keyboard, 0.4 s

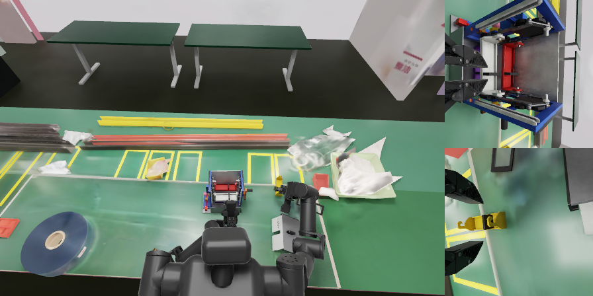R 393 1228 664, 6 88 47, -96 -8 26, 68. L 50 1147 541, -1 50 86, 100 -2 2, 23. Camera 1324, 1 77 64, 100 -1 0

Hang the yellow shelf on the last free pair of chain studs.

R> f11 s5 i1 q3 l3 x1
